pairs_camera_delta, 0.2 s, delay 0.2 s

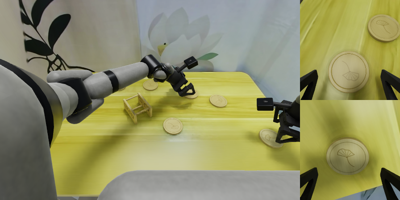R 446 104 514, -1 70 72, 44 -64 63, 89. L 175 -62 679, 74 31 60, 27 68 -68, 89. Base. Camera 499, 0 -69 -72

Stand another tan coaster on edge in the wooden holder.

R: position x=+0 y=+5 z=+7 rotation rx=+0.4 ry=-0.1 rz=-0.2 grip=+1 | L: position x=-1 y=+12 z=+10 rotation rx=+0.0 ry=-0.4 rz=+0.3 grip=+1 | base forward=+0 left=+0 turn_left=+0.0
